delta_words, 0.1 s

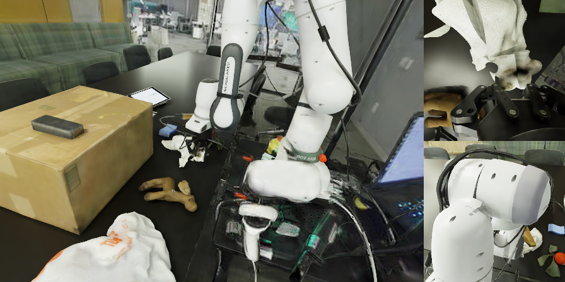R 24 546 722, 0 100 0, 97 0 25, 40. Camera 629, 8 53 84, 99 -14 0

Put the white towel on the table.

R right 5 down 34 near 8 tipaway 0 close 39
